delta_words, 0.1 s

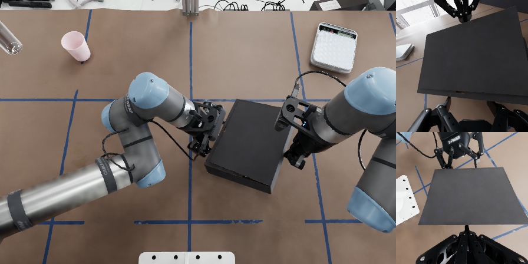R 246 649 176, -13 99 -8, 44 13 89, 0. L 70 728 251, 57 82 -7, -34 16 -93, 88. Camera 792, 1 94 35, 100 -1 0

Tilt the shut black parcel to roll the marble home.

R left 4 down 2 away 2 tipnear 4 cw 1 tipleft 7 close 1 L right 7 up 14 near 6 tipnear 4 cw 2 tipleft 5 close 1
